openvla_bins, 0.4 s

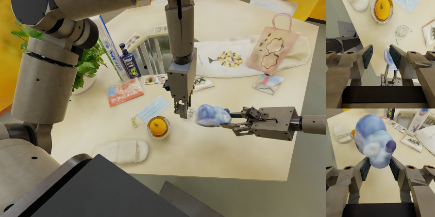R 231 43 508, -53 3 85, 57 -73 38, 39. L 68 2 430, 16 56 81, 34 -80 49, 36. Base. Head 32 59. Camera 624, -17 -56 -81

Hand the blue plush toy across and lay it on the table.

193 121 176 126 136 131 67 128 128 128 128 128 128 120 128 128 128 128 128
